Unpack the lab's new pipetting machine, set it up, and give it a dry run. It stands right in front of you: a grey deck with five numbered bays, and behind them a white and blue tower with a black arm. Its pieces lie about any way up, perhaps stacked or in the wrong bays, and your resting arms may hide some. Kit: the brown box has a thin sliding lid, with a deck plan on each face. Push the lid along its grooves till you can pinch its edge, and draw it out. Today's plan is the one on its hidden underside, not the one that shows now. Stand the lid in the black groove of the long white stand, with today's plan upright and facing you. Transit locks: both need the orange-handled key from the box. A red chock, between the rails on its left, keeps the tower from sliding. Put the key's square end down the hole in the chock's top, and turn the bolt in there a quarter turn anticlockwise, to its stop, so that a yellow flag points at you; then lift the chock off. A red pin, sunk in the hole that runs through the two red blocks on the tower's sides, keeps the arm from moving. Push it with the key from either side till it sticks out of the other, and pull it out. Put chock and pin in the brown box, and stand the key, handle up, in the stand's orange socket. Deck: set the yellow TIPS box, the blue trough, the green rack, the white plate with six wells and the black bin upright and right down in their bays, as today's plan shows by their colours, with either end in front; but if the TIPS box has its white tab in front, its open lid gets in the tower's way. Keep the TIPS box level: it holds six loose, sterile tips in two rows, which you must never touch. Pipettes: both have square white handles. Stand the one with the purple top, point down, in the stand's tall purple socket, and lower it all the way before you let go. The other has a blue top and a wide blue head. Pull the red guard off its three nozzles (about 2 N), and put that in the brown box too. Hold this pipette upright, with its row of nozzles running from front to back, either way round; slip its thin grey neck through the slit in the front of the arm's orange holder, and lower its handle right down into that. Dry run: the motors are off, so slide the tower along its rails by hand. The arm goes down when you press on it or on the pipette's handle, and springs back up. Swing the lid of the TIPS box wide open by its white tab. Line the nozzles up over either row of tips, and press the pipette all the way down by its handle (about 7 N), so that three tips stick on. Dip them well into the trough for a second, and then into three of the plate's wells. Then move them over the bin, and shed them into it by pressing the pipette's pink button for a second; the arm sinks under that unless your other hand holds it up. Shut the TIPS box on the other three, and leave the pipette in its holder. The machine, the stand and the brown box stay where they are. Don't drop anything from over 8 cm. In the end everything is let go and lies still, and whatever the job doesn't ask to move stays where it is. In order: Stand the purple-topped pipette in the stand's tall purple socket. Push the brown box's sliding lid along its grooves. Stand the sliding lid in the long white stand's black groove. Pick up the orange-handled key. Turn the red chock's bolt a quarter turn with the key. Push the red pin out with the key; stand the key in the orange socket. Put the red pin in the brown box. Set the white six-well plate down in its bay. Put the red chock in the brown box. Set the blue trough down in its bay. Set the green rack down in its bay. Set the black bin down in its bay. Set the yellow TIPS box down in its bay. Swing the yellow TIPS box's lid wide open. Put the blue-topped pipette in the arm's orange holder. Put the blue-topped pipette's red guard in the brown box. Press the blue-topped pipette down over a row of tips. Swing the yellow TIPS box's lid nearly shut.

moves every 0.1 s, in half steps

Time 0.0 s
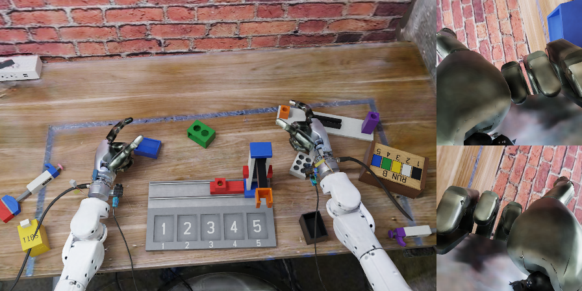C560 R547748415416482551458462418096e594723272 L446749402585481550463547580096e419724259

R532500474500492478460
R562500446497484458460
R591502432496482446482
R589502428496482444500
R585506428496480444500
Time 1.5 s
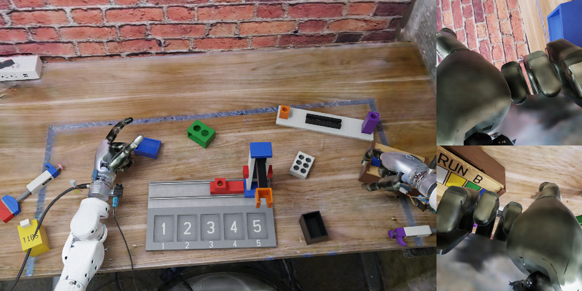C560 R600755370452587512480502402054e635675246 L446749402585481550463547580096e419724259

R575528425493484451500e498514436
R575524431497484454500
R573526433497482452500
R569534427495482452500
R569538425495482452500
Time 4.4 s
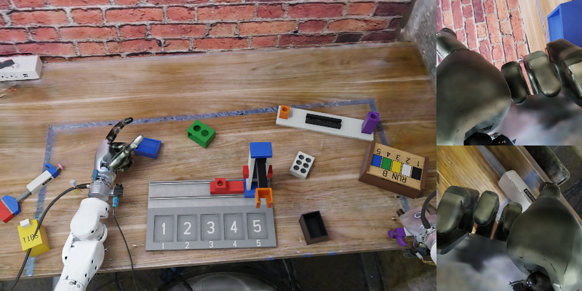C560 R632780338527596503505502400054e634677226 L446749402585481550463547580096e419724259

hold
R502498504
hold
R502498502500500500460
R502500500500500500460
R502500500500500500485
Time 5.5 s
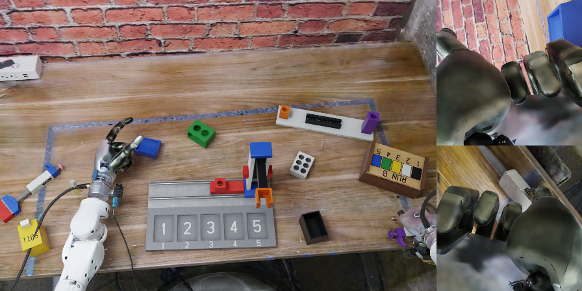C560 R632780339527596504505502400022e634677226 L446749402585481550463547580096e419724259

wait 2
R500482500
R500464500
R496434522503506510490
R493414540507512519490
R496400564512516525490
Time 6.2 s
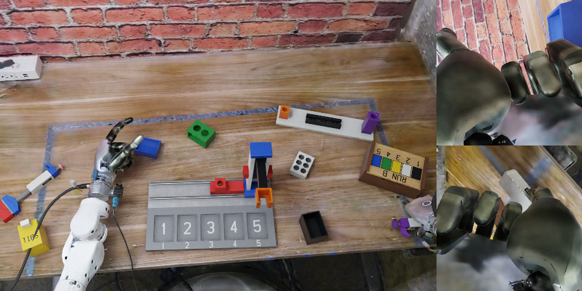C560 R631768343518598503499504400022e634676224 L446749402585481550463547580096e419724259

R493400576514520529490
R496402580514522531490
R496402584514522531490
R496406590516522533490
R494412594519522537490
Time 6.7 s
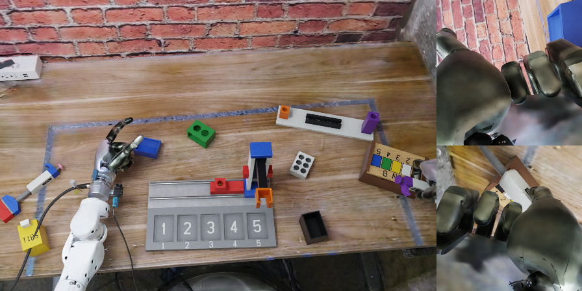C560 R628746361488598513477510403022e634679231 L446749402585481550463547580096e419724259

R494420594519522539490e497526544
R493426596521522542490
R489432601523522544490
R489440601523522544490
R489452599521520544490
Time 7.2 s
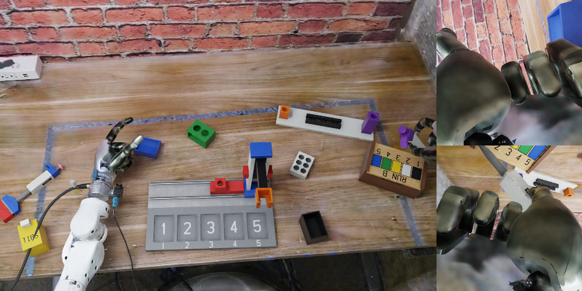C560 R624731384455582535454512412022e633685242 L446749402585481550463547580096e419724259

R489458599521520544490
R489470601523520544490
R485478601525518546490
R481494601525516548490
R479502605525516548490
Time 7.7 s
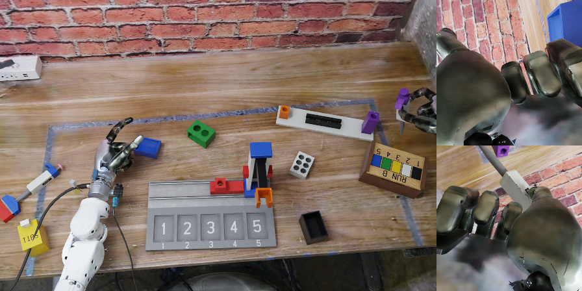C560 R622726405437555555438508422022e628695256 L446749402585481550463547580096e419724259

R477512607525518550490
R472514608525516550490
R477508569516510531490
R486498531505504512490
R499488508
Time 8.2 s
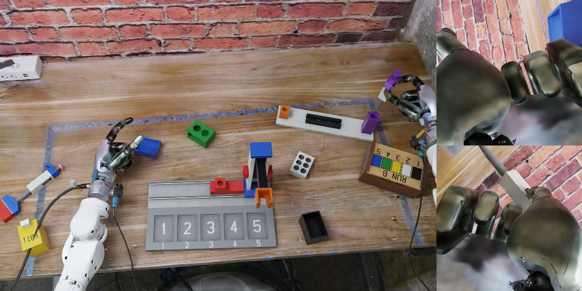C560 R618729423432526568429499429022e614708272 L446749402585481550463547580096e419724259

R502496502
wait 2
R500500498
R498502494
R499504492498502498490
R499506492
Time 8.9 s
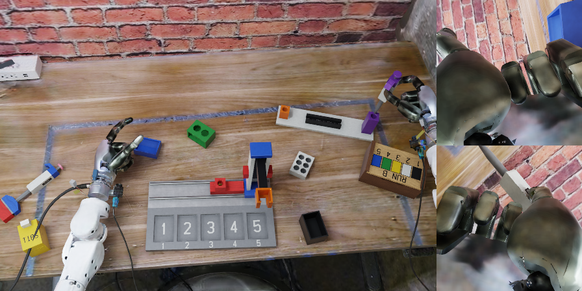C560 R618729423432527568429498430022e615708271 L446749402585481550463547580096e419724259

R498508494
R500514498
R502514500
R500514500
R498514500
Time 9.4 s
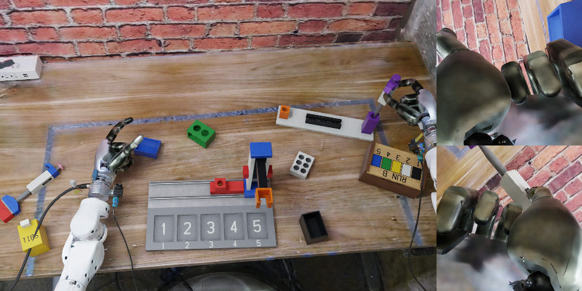C560 R618732422432527569428498430022e614709270 L446749402585481550463547580096e419724259

R498512500
R498514502
R498512502
R498512502
R498512500
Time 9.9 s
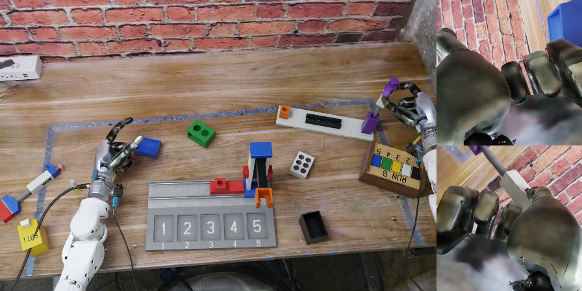C560 R618735422432527569428498430022e613710271 L446749402585481550463547580096e419724259

R498514500
R498512502
R498514502
R498512502
R498512500
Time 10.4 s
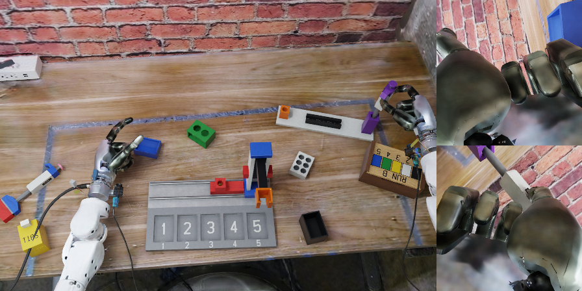C560 R618739422432527568429498430022e612710272 L446749402585481550463547580096e419724259

R500512500
R500514502
R500514502
R500514500
R500514500
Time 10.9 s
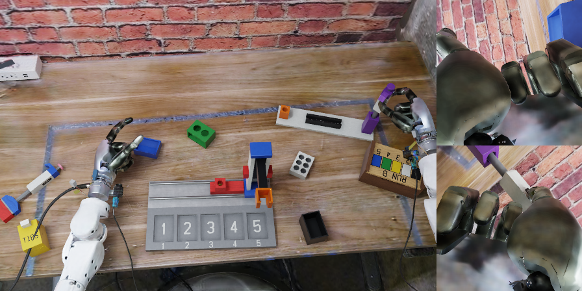C560 R618741422432527568429498430022e611711273 L446749402585481550463547580096e419724259

R500514500
R500514502
R500514502
R500514502
R500514500
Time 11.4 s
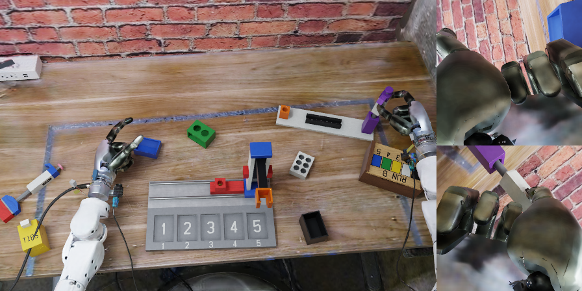C560 R618745422432527568429498430022e609711274 L446749402585481550463547580096e419724259

R500514500
R500512500
R500514502
R500516502
R500514500
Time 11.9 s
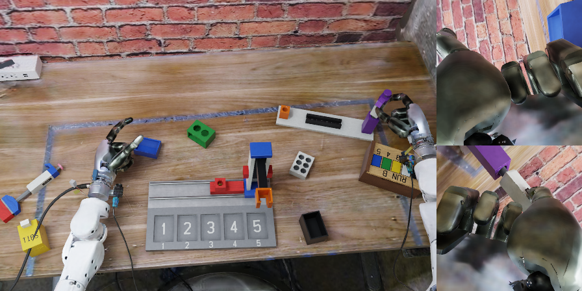C560 R618748422432527568429499430022e608712276 L446749402585481550463547580096e419724259

R500512500
R500516500
R500516500
R500510502
R500508500
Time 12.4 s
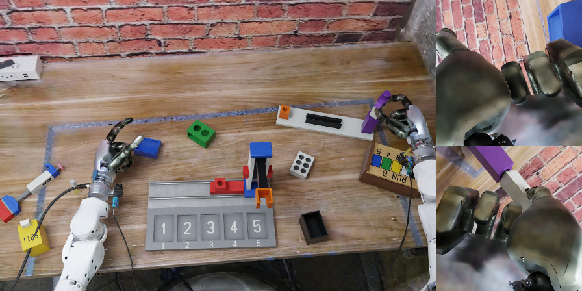C560 R618749422432526569429499430022e607712278 L446749402585481550463547580096e419724259

R500500500
hold
hold
hold
hold
R500498500
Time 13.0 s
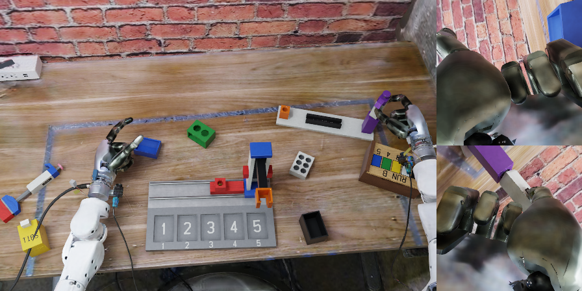C560 R618749422432527569428499430022e607712277 L446749402585481550463547580096e419724259

R500494500
R502496502500498500490
R502498504498496502490
R502504504
R500508502
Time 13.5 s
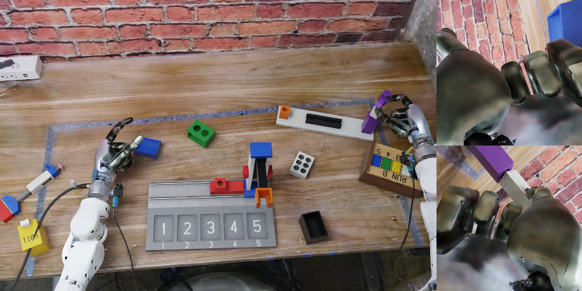C560 R618749422431527567430497429022e608711278 L446749402585481550463547580096e419724259

R500510502
R500506502
hold
hold
hold
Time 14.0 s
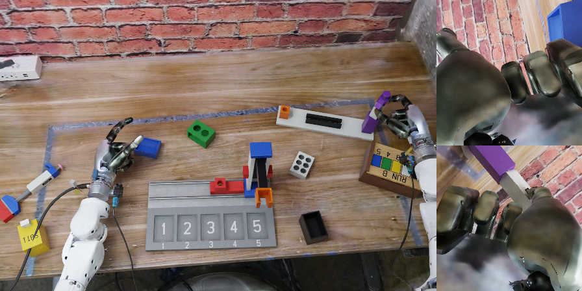C560 R618750423431527567430497429022e607711279 L446749402585481550463547580096e419724259

R500502500500500500533
R500502500500500500533
R498502500500500500519
hold
hold
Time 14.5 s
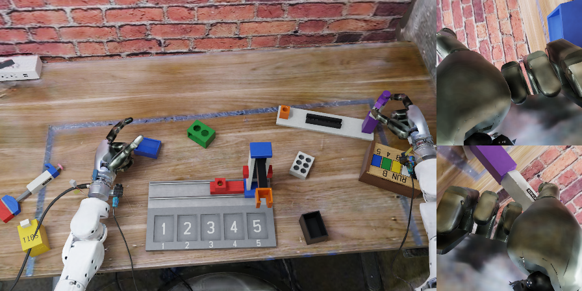C560 R619751423431527567430497429050e607711279 L446749402585481550463547580096e419724259

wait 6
R515494485
R530488470
R547486461
R549486459
R532492472
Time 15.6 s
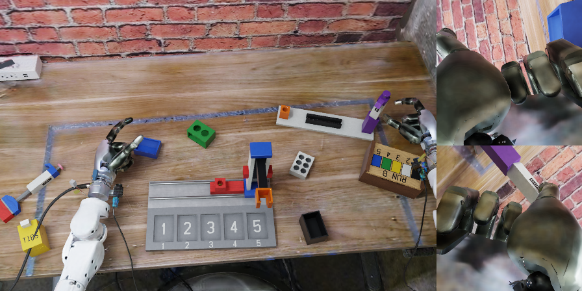C560 R625747416431527567430497429050e611711273 L446749402585481550463547580096e419724259

R515500487
R502502498
hold
hold
R505504486485492483509
R510510473470484468509
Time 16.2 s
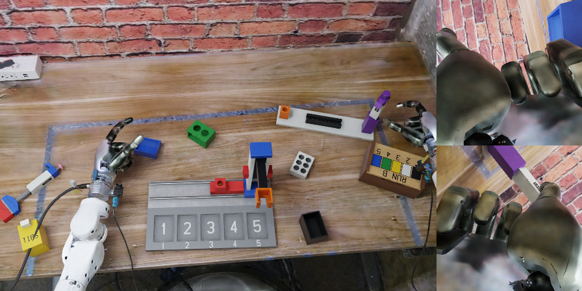C560 R625749414431532565431496428054e613710271 L446749402585481550463547580096e419724259

R516504465467480460505
R517504463465478459500
R515508463465478459500
R514504467465478457500
R512504469465478459500
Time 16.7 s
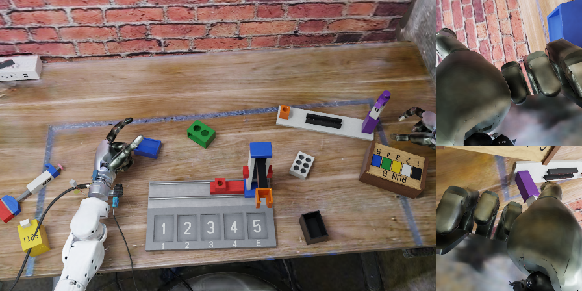C560 R629753404441575531446493416058e625695269 L446749402585481550463547580096e419724259

R512498471467478460500
R514498473467480460500
R512498475467480462500
R508498476469480462500
R508498476469480462500
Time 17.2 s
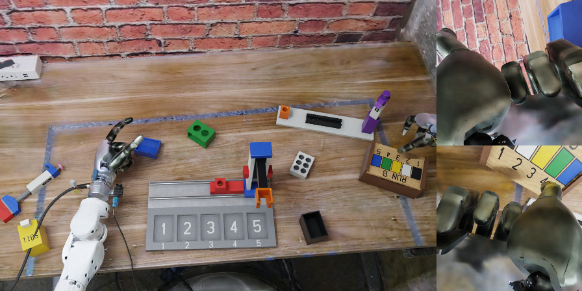C560 R632756395470595495457482411058e627685277 L446749402585481550463547580096e419724259

R504498476466478464500
R504500478466478464500
R494494496483488481500
R489492507
R498496504
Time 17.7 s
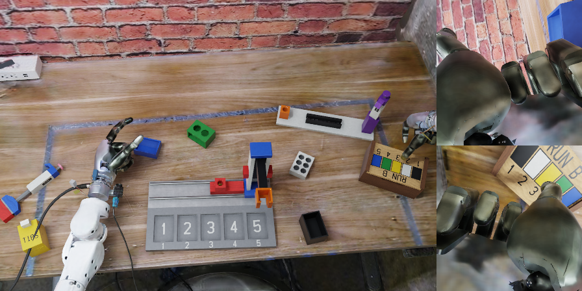C560 R633757391490597476463474411058e625682284 L446749402585481550463547580096e419724259

hold
R500500500
R502512500
R502524500
R500532500
R500534500
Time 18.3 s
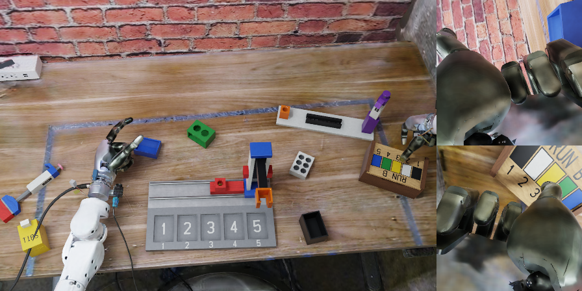C560 R633761391490597477463475411058e624684284 L446749402585481550463547580096e419724259

R493528485
R488524471
R487514457
R489506451
R487504449
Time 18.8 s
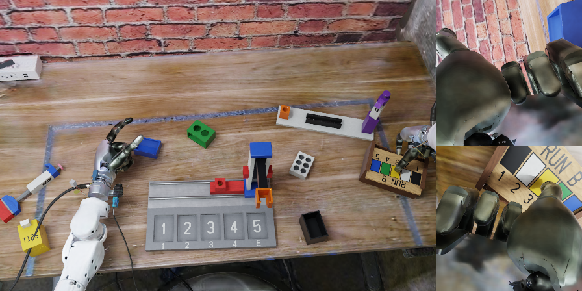C560 R629764385489597477463474411058e626684278 L446749402585481550463547580096e419724259

R487504449
R487504449
R489504449e515496457
R496504468e506504472
R497506482
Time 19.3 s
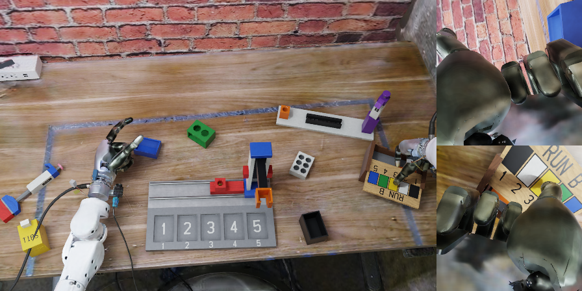C560 R626764375490597477463475411058e630682269 L446749402585481550463547580096e419724259

R500488496
R502466502
R503454508
R505450510e498506502
R504468506e496514500
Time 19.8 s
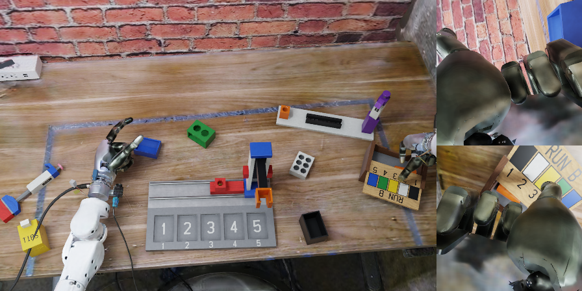C560 R627757375491597476463474411058e631681269 L446749402585481550463547580096e419724259

R496488506
hold
hold
hold
hold
R500490472500500522477
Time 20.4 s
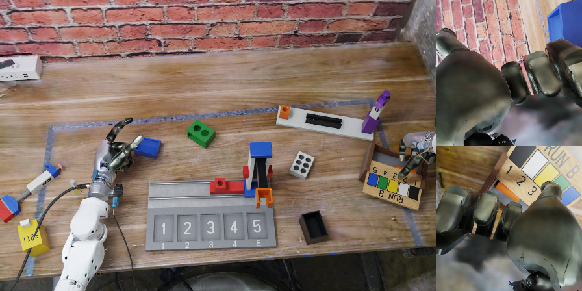C560 R627756376490597476463474411058e630682269 L446749402585481550463547580096e419724259

R500482446501502546477
R527478432501506550493e509516432
R527484426501508550500e498544440
R513488427502510558500
R513488431502510556500
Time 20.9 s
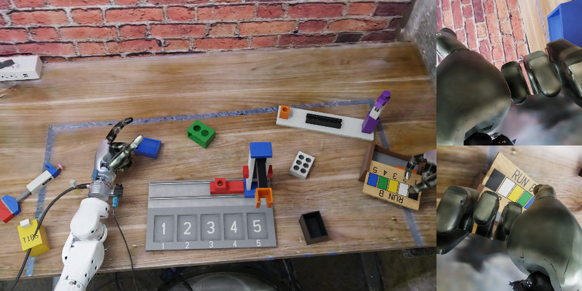C560 R625750361447582478477461411036e632686256 L446749402585481550463547580096e419724259

R514488437502516554500
R512488443500520554500
R514494447498524552500e496516464
R513496455499528550500e499510458
R517506455493534544500
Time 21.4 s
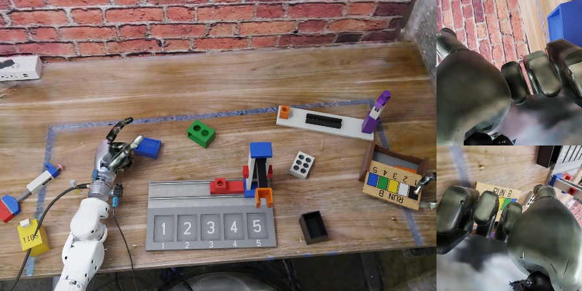C560 R627745348411545494482452414036e630693246 L446749402585481550463547580096e419724259

R513508459491536543500
R509510463489538541500
R508510468489540539500e489510423
R508516470487542537500e487504421
R508528468482540535500
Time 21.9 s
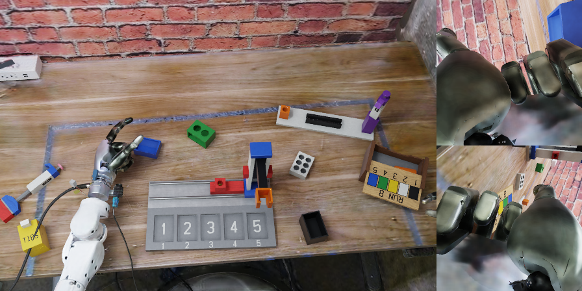C560 R629746342404511525473438427036e626697230 L446749402585481550463547580096e419724259

R506532472478540535500
R506530478478542533500
R505532484476542530500
R503536486476540530500
R498536494476540528500
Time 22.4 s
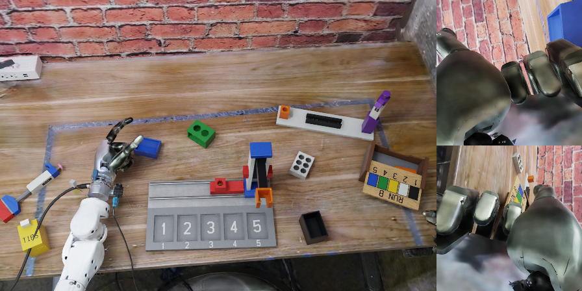C560 R631754340420494559471417452036e620701217 L446749402585481550463547580096e419724259

R494536500474542528500
R485532507474542526500
R479530515474542526500
R470524526476542524500
R465520536478542523500
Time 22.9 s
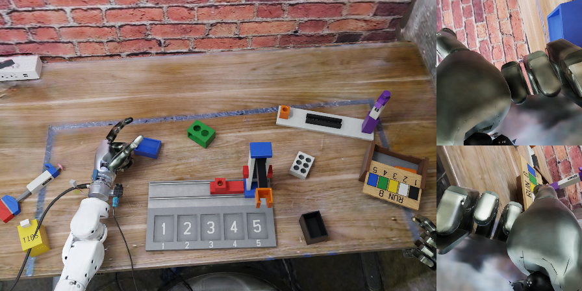C560 R628763343450498587479403485036e608711212 L446749402585481550463547580096e419724259

R459516545478542523500
R456516551478544525500
R452514557480544523500
R448516559480544523500
R463504542491524515500
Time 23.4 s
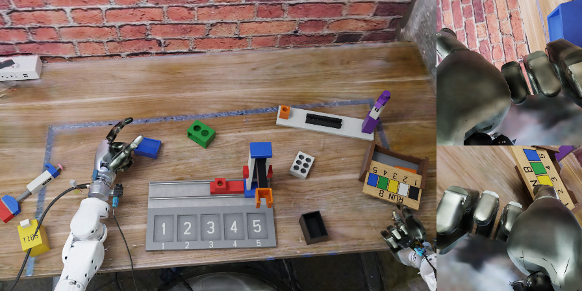C560 R619770353485511598497401511036e588727222 L446749402585481550463547580096e419724259

R476492522500506506500
R500496504
hold
hold
hold
R501500508504500500500
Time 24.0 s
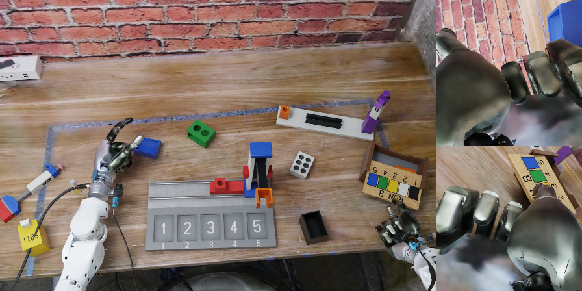C560 R618769355486511598498401510036e586728225 L446749402585481550463547580096e419724259

R503500514506500498500
R504502524506500498500
R506502534506498498500
R505500538
R505498538
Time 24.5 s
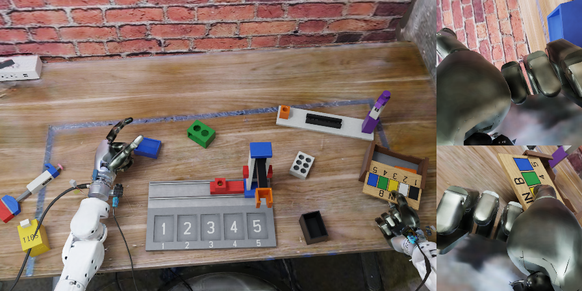C560 R619770361486507599497400506036e587729228 L446749402585481550463547580096e419724259

R502496524
R501496510
hold
hold
R500500500500500500464
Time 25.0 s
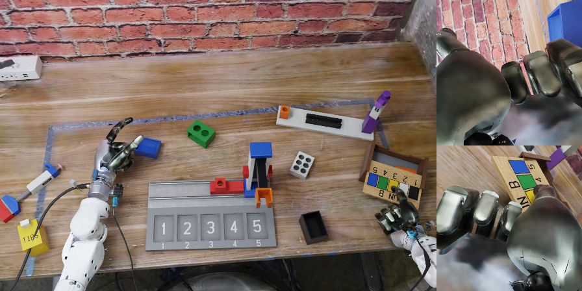C560 R620769364486506599496400506022e588729231 L446749402585481550463547580096e419724259

R500500500500500500464
R500500500500500500493
hold
hold
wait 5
R493500483 L505494490498504496460
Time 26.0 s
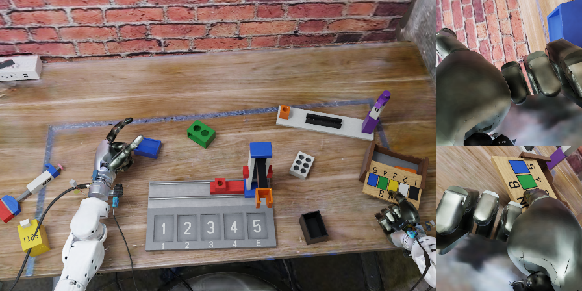C560 R620769364486507599496400506005e588729231 L446749402585481550463547580096e419724259

R486500467 L511490483495510492460
R483500457 L514488477495512492464
R483500457 L512488477494510494480
R483500455 L512488477495512492493
R483500455 L512488477495512492500
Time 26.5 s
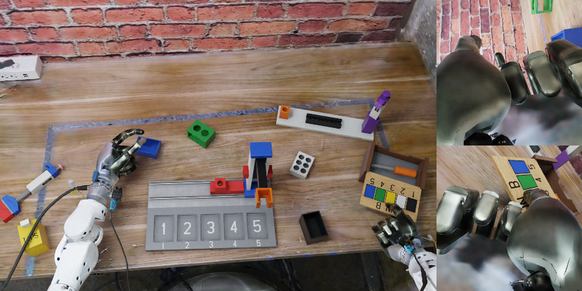C560 R616769354486507599496400506005e584728221 L450746397587476542476554581031e415723255

R490502471 L510488477495510492500
R497502488 L512488477493512491500
R497460490502502498498 L514488477493512491500
R493418481 L512486477495512492500
R500394498511502487498e508486470 L514486477495512492500
